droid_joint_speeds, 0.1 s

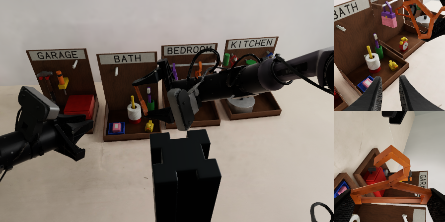R joints 12 103 -58 -82 -54 -27, 338 12 214, 23 92 -32, 26 26 93, 78. L joints -9 70 -16 53 -43 -27, 281 147 200, 72 -63 -30, -67 -73 -8, 19. Camera -132 -8 579, 76 -5 -65, -7 -100 0

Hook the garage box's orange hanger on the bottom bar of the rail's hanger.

[-0.15, -0.09, 0.41, 0.54, 0.12, 0.20, 0.32, 0.13, -0.50, 0.29, -1.17, 0.57, 0.52, 0.82]
